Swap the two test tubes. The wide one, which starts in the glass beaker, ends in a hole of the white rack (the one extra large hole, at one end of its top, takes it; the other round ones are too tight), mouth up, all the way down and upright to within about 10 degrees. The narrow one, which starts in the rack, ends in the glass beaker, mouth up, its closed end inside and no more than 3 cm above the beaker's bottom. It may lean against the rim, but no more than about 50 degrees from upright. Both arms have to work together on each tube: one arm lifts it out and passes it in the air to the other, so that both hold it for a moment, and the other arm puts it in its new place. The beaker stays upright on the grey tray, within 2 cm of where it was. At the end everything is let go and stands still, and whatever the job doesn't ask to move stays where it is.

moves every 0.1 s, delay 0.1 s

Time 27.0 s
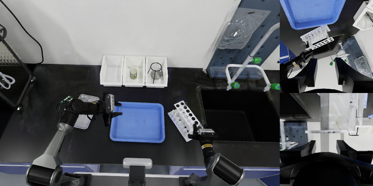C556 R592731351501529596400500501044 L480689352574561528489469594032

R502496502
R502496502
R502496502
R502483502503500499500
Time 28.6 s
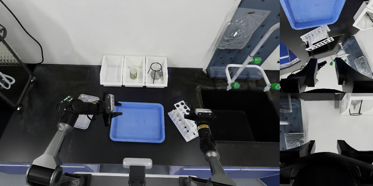C556 R582702369504519598400500504046 L480689352574561528489469594032

R491523526496503499500
R492522521497502499500
R494514517
R495508514501500498500
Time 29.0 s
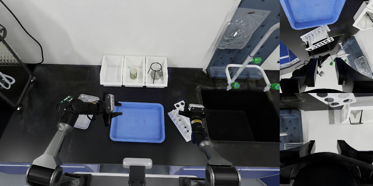C556 R579712377507527596400498508046 L480689352574561528489469594032

R496505511502500498500
R496502510502500497500
R497500508502500497500
R497498508503499498500
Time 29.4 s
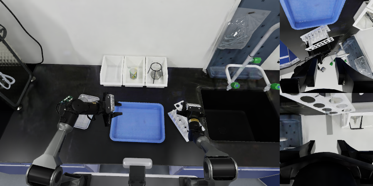C556 R577718379508530595400499509046 L480689352574561528489469594032

R497497507503499498500
R497497507503499498500
R496497507503499498500
R498495507503499498500
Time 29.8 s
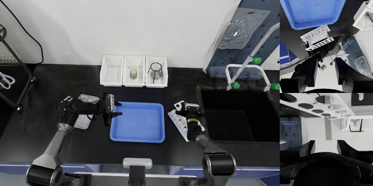C556 R577721381508532594400499509046 L480689352574561528489469594032

R498492505504499498500
R499490504504499498500
R499488504504499498500
R499489503504499498500
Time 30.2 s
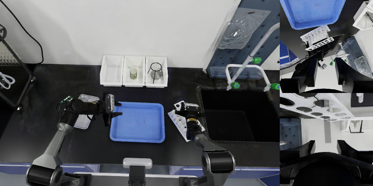C556 R577722381508532594400499509046 L480689352574561528489469594032

R499489503504499498500
R499491502503499498500
R499493502
R499495501
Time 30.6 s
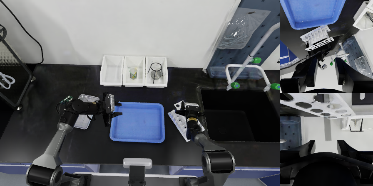C556 R577721382508530595400500509046 L480689352574561528489469594032

R499496500
R499497500
R499498500
R500498500
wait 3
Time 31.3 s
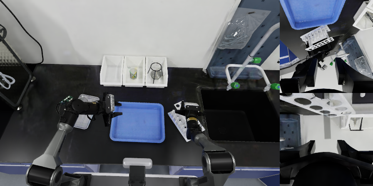C556 R576720382508529595400501508046 L480689352574561528489469594032

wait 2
R500511503498500501500
R500522506496500501500
R501533509494501501500
R502541510493501501500
R501533508495501501500
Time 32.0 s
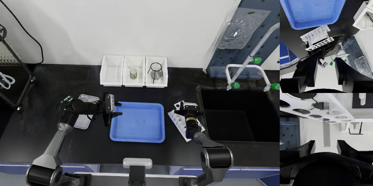C556 R576725384508533594400502508046 L480689352574561528489469594032

R501523505497501501500
R501512503499501501462
R500506501500500501462
R500504500500500501476
